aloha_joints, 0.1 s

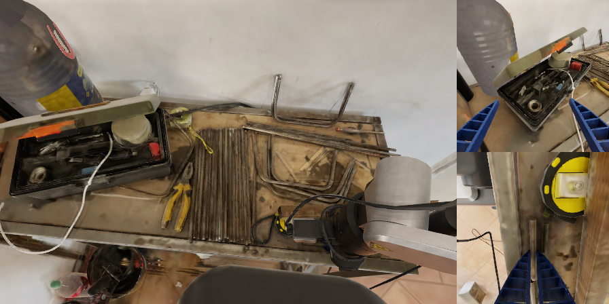R joints 43 -135 -60 -140 70 -65 70, 239 -210 17, 0 0 -100, 100 0 0, 7. L joints 44 57 76 -89 -39 -81 -25, 238 520 207, 86 -44 -26, -46 -89 -1, 102. Camera 124 11 622, 48 5 -87, 9 -100 0
[0.764, 0.989, 1.331, -1.557, -0.688, -1.415, -0.445, 1.00, 0.746, -2.358, -1.047, -2.437, 1.225, -1.132, 1.221, 0.07]

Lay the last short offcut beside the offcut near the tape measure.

[0.764, 0.989, 1.331, -1.557, -0.688, -1.415, -0.445, 1.00, 0.755, -2.360, -1.041, -2.442, 1.235, -1.122, 1.228, 0.00]
